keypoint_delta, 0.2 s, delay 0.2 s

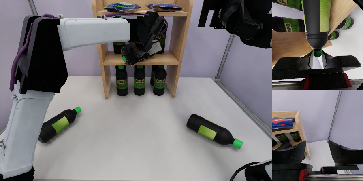R 287 40 538, 24 -16 96, 97 -2 -25, 87. L -43 211 597, -19 49 85, 42 82 -38, 29. Camera 459, 0 54 84, 100 -1 0

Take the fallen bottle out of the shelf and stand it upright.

R500500500496500501504500499 L515499495479478508503526486
